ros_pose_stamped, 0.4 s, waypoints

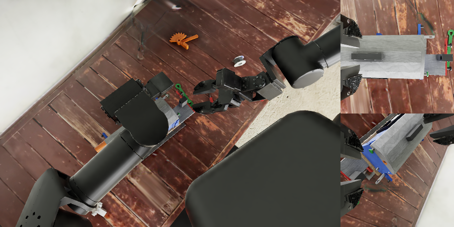R 282 -204 216, 60 39 -70, 58 -81 4, 37. L 365 -6 245, 1 0 -100, -99 16 0, 31. Camera 180 48 953, 18 -20 -96, -75 -66 0
right_pose: {position: {x: 0.2825, y: -0.2039, z: 0.2157}, orientation: {x: -0.874, y: -0.291, z: -0.376, w: 0.100}}
right_gripper: {position: 0.0375}
left_pose: {position: {x: 0.3650, y: -0.0059, z: 0.2452}, orientation: {x: -0.649, y: 0.761, z: 0.000, w: 0.003}}
left_gripper: {position: 0.0310}

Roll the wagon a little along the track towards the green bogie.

right_pose: {position: {x: 0.2851, y: -0.2318, z: 0.2186}, orientation: {x: -0.935, y: -0.192, z: -0.290, w: 0.077}}
right_gripper: {position: 0.0383}
left_pose: {position: {x: 0.3640, y: -0.0064, z: 0.2314}, orientation: {x: -0.646, y: 0.763, z: 0.000, w: 0.004}}
left_gripper: {position: 0.0321}
